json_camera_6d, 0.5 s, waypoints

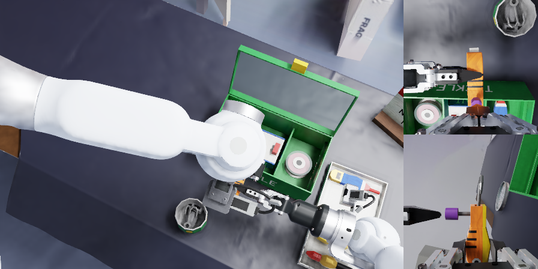R 75 111 918, -91 -35 21, 15 17 97, 30. L 78 68 870, 13 18 98, -92 -34 18, 0. Camera 1026, 0 -38 -92
{"right": {"position": [0.075, 0.111, 0.918], "rotation": [0.379, -0.919, 0.105, 0.152, 0.174, 0.973], "gripper": 0.030}, "left": {"position": [0.078, 0.068, 0.870], "rotation": [-0.362, 0.924, -0.119, -0.923, -0.339, 0.181], "gripper": 0.000}}

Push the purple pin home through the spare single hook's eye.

{"right": {"position": [0.075, 0.111, 0.918], "rotation": [0.379, -0.919, 0.106, 0.152, 0.175, 0.973], "gripper": 0.018}, "left": {"position": [0.081, 0.066, 0.877], "rotation": [-0.362, 0.924, -0.118, -0.923, -0.339, 0.181], "gripper": 0.000}}
